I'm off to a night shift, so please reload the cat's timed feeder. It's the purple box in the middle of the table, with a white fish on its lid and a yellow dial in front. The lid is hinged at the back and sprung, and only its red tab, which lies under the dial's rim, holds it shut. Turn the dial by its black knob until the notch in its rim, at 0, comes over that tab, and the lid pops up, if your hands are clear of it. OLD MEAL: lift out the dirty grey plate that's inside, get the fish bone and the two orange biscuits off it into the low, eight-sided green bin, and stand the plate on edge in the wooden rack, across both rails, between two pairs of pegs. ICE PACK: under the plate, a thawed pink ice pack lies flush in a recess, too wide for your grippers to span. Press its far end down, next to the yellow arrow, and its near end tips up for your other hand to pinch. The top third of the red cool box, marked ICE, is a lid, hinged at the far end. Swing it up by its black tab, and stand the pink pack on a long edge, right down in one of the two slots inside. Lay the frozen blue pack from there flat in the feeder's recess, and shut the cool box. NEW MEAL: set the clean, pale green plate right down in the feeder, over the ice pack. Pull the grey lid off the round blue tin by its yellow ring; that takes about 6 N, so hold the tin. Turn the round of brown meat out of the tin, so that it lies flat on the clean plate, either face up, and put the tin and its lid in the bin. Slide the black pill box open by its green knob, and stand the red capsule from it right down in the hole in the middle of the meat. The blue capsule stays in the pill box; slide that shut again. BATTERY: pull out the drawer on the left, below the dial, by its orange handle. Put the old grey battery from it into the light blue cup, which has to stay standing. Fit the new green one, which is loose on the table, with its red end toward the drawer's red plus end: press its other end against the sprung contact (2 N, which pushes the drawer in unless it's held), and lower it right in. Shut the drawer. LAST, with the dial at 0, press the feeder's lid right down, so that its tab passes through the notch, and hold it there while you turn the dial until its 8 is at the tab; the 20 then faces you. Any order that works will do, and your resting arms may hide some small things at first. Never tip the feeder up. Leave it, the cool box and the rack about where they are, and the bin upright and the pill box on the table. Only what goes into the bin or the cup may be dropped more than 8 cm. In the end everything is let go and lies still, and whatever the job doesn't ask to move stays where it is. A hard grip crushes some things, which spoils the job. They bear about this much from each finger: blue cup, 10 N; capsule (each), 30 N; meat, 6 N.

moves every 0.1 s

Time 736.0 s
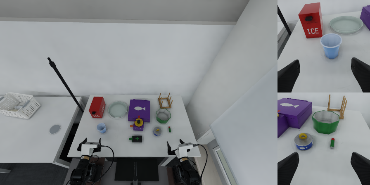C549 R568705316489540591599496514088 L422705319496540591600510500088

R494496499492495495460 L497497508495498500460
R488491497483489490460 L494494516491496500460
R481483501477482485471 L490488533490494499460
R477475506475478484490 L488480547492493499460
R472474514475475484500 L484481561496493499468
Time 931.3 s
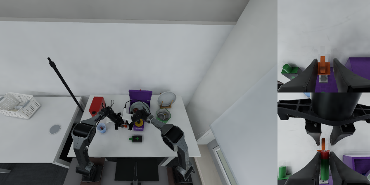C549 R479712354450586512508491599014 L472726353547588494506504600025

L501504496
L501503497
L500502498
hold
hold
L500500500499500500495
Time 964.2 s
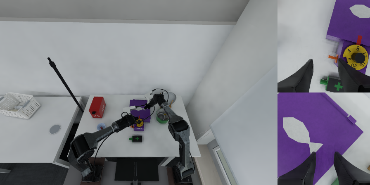C549 R526705392475592531577500563029 L481697349490591540597499526041

R536456464507506501500 L472504479497496496500
R537466461507506501500 L487506488498497497500
R536473460507505501500 L496507495
R528480467506504500500 L502507499
R521486474506503500500 L503508500
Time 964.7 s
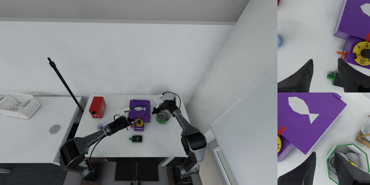C549 R540694374477589539582496557029 L475696345492591540596496528041

R510491487504502501500 L503508500
R504494497503501501500 L503508500
R501495503 L502508500
R499496503 L502507500
R499496503 L501505500
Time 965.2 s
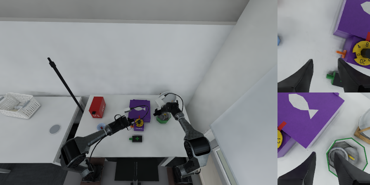C549 R542693372478589541583495556029 L475697345492592539596496529041

R499496503 L500503500
R499497503
R499497503
R499497502
R499498502
R499498502
R499498502
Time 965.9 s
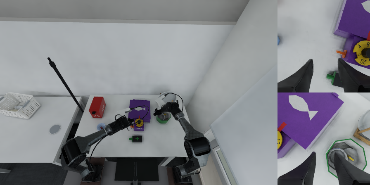C549 R542693372477588542583495556029 L475698345492592538596496529041

hold
hold
hold
hold
hold
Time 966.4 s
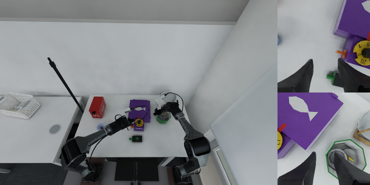C549 R542692372477588542583495556029 L475698345492592538596496529041

hold
hold
hold
hold
hold
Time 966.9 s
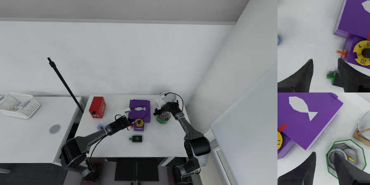C549 R542692372477588542583495556029 L475698345492592538596496529041

hold
hold
hold
hold
hold
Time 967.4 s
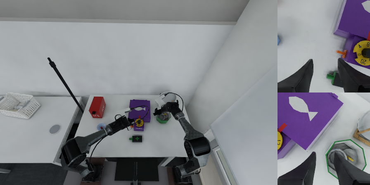C549 R542692372477588542583495556029 L475698345492592538596496529041

done
